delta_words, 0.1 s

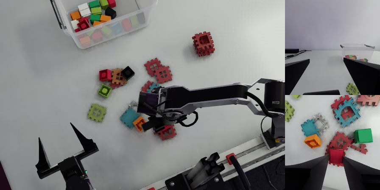R 68 1341 284, -8 100 -3, 89 9 46, 32. L -229 1186 221, -45 7 89, 89 2 45, 88. Camera 1381, 0 96 27, 100 0 0

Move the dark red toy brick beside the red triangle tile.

R right 0 close 19
